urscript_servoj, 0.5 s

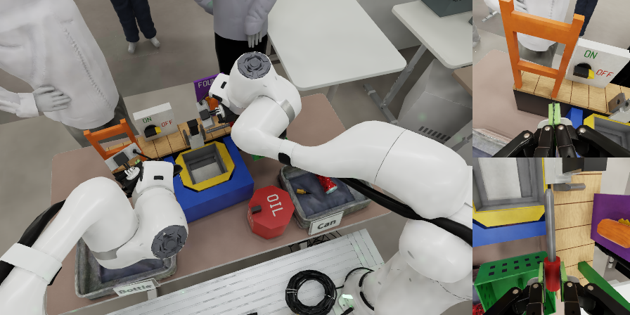R joints 33 4 -4 -101 -8 121 -61, 586 -113 260, 31 3 -95, 94 10 32, 21. L joints -39 -27 2 -141 72 135 -108, 494 193 298, 84 21 -50, 36 -91 23, 0. Camera 53 45 988, 48 -15 -86, -29 -96 0
servoj([0.5788, 0.0658, -0.0648, -1.7661, -0.1448, 2.1178, -1.0583]) # right
rq_move(195) # right
servoj([-0.6819, -0.4787, 0.0334, -2.4620, 1.2529, 2.3513, -1.8822]) # left
rq_move(255) # left

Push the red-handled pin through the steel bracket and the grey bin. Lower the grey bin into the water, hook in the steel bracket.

servoj([0.5419, 0.2089, -0.0815, -1.7032, -0.1102, 2.2045, -1.1171]) # right
rq_move(255) # right
servoj([-0.6819, -0.4787, 0.0320, -2.4625, 1.2529, 2.3513, -1.8838]) # left
rq_move(254) # left
